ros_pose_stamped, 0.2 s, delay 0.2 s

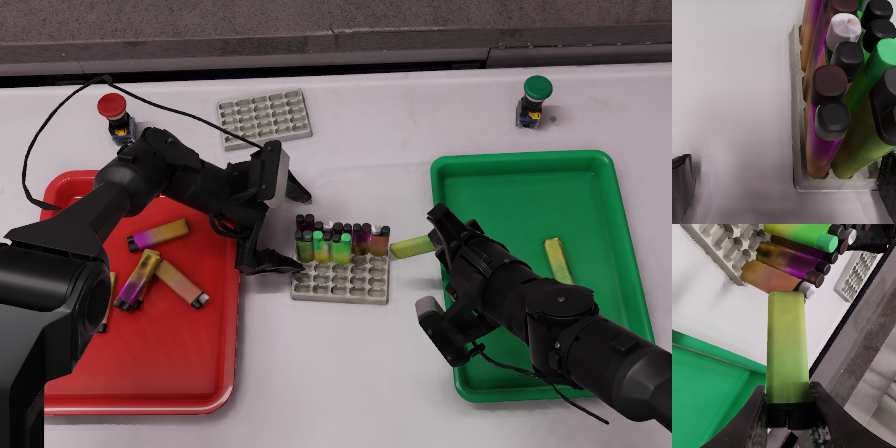R 320 -138 133, 68 29 -67, 45 55 70, 22. L 398 27 21, -12 -71 -70, -99 13 4, 100. Camera -2 0 871, 43 -2 -90, -6 -100 0
right_pose: {position: {x: 0.3198, y: -0.1376, z: 0.1335}, orientation: {x: 0.370, y: 0.835, z: 0.299, w: 0.277}}
right_gripper: {position: 0.0218}
left_pose: {position: {x: 0.3979, y: 0.0268, z: 0.0205}, orientation: {x: 0.614, y: -0.687, z: 0.244, w: 0.303}}
left_gripper: {position: 0.0995}

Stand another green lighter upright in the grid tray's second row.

right_pose: {position: {x: 0.3288, y: -0.1075, z: 0.1344}, orientation: {x: 0.234, y: 0.886, z: 0.192, w: 0.352}}
right_gripper: {position: 0.0108}
left_pose: {position: {x: 0.3961, y: 0.0286, z: 0.0177}, orientation: {x: 0.611, y: -0.694, z: 0.235, w: 0.301}}
left_gripper: {position: 0.0997}
